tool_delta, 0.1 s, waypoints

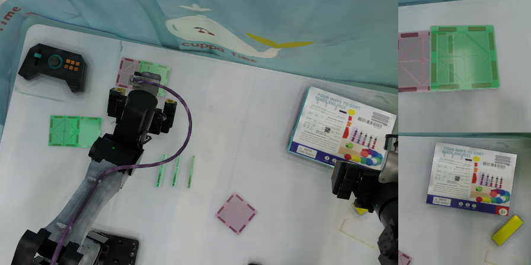R 309 784 -1, 9 89 46, 99 -2 -17, 93. L -116 1019 167, 9 78 63, 97 7 -22, 92. Camera 1087, 1 100 9, 100 -1 0

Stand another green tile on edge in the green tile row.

R500500500 L515495517505510504501
